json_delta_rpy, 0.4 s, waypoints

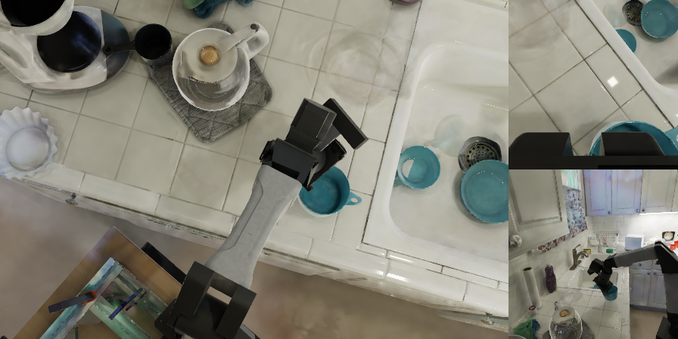R 373 62 91, 41 -16 -90, -20 -98 8, 3. Camera 148 -1 1252, 14 12 -98, 66 -75 0

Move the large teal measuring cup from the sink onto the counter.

{"arm": {"position": {"x": -44.0, "y": 89.5, "z": -11.8}, "rotation": {"roll": 0.9, "pitch": -4.7, "yaw": -5.1}, "grip": 0.00}}
